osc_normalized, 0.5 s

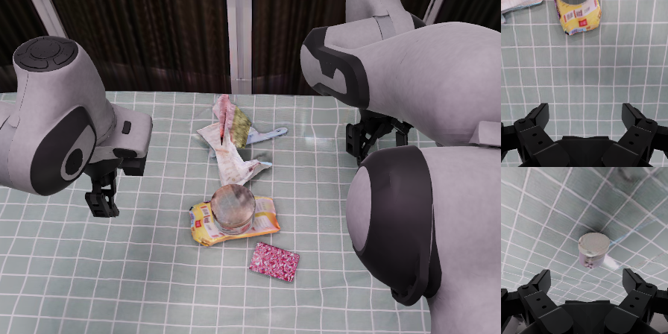R 575 -303 112, -41 -24 -88, 56 -83 -3, 85. L 443 174 169, 0 0 -100, -100 -1 0, 85. Camera 84 -80 887, 50 3 -86, 7 -100 0

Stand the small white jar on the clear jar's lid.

[0.002, 0.000, -0.006, 0.005, 0.009, -0.004, -1.00, 0.000, 0.000, 0.000, 0.000, 0.000, 0.000, -1.00]
